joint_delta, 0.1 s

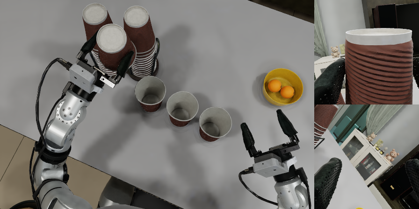R joints -4 -48 -5 -9 20 -14 33, 342 -150 278, 71 68 17, 42 -61 68, 75. L joints -15 39 17 -31 -39 34 -1, 357 204 351, 92 -21 34, -17 -98 -14, 70. Camera 67 -16 961, 31 13 -94, 38 -92 0

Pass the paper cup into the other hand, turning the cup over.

R466491545477564509581501 L558432397576611221300497
